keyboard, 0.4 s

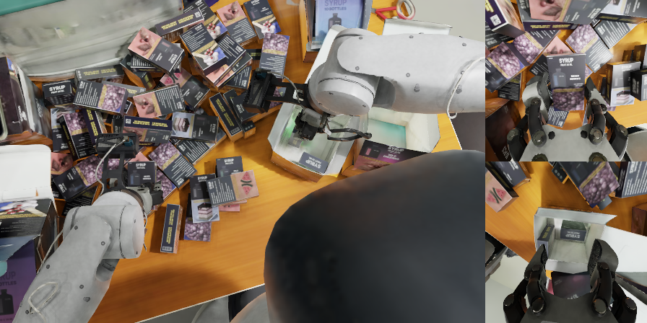R 113 876 264, -15 99 3, 30 2 96, 70. L -193 939 148, 1 91 41, 100 -2 3, 56. Camera 1022, 0 98 20, 100 0 0

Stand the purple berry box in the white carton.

R> a16 r81 s27 i6 q26 j17 z7 L> d72 r49 w17 i18 e18 l3 x6
